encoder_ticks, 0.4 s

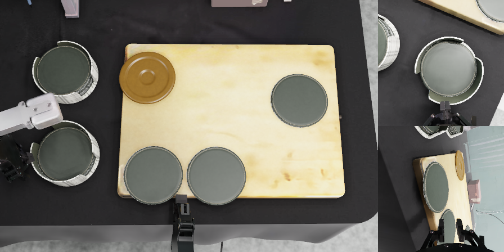R joints -22 58 -58 -131 -27 55 -36, 262 -168 61, 91 11 -40, 41 -16 90, 21. L joints -96 43 124 -112 -87 46 8, 340 108 44, 11 -24 -97, -90 -43 0, 0. Camera 157 -201 873, 29 3 -96, 3 -100 -2
1803,2707,1384,560,1738,2669,1635,21,956,2533,3453,777,1053,2569,2138,0

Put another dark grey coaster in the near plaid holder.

1834,2655,1312,614,1572,2720,1711,20,956,2533,3453,777,1053,2569,2138,0
